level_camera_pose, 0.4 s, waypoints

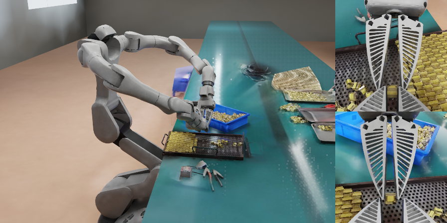R 189 735 1723, 33 61 72, 94 -12 -33, 30. L 195 726 1750, -13 71 -69, -95 11 29, 15. Camera 815, 0 34 94, 100 0 0
R547684681533561572594488467030 L549681688487571431405511529015

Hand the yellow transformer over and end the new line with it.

R546681677533561572594488467030 L549680689487573433405510530008
